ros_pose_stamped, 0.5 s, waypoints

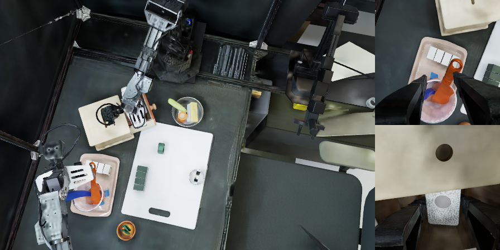R 90 -218 62, 7 -13 -99, 51 -85 15, 38. L 200 50 261, 17 -43 -89, -91 -41 2, 29. Camera -154 107 1286, 4 -24 -97, -98 -20 1
right_pose: {position: {x: 0.0900, y: -0.2180, z: 0.0617}, orientation: {x: 0.961, y: 0.265, z: 0.018, w: 0.071}}
right_gripper: {position: 0.0378}
left_pose: {position: {x: 0.1999, y: 0.0500, z: 0.2611}, orientation: {x: 0.817, y: -0.525, z: 0.195, w: 0.138}}
left_gripper: {position: 0.0287}

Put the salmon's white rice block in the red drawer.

right_pose: {position: {x: 0.0862, y: -0.2189, z: 0.0559}, orientation: {x: 0.960, y: 0.269, z: 0.018, w: 0.072}}
right_gripper: {position: 0.0250}
left_pose: {position: {x: 0.2001, y: 0.0500, z: 0.2614}, orientation: {x: 0.817, y: -0.525, z: 0.195, w: 0.138}}
left_gripper: {position: 0.0300}
